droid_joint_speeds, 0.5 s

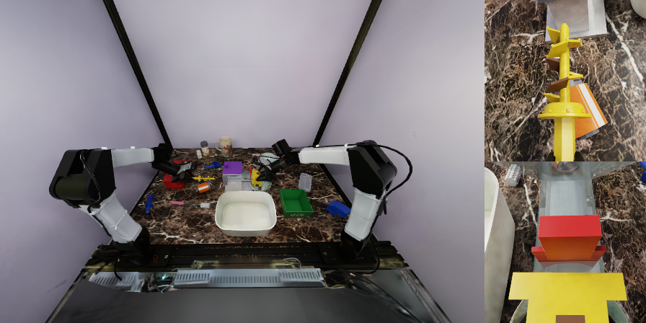R joints 33 106 74 -23 -39 -44, 323 -74 116, 3 76 -65, 100 -5 0, 42. L joints -2 96 63 -43 40 88, 329 278 101, 15 -66 -74, -98 1 -21, 13. Camera -170 14 643, 76 -1 -65, -1 -100 0

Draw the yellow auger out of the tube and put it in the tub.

[0.00, 0.00, 0.00, 0.00, 0.00, 0.00, 0.67, 0.04, -0.27, 0.14, -0.51, -0.15, 0.14, 1.00]
